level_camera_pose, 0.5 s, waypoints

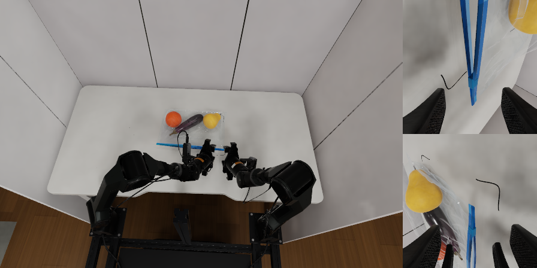R 129 979 433, -24 65 72, -6 73 -68, 63. L 70 993 452, 43 61 67, 7 -75 65, 51. Camera 1059, 2 88 48, 100 -2 0
R532745358476565572494573432063 L518748363543561567507425565051

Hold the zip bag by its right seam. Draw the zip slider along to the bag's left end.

R530751366476566572494573432046 L520752367543561566506425565050
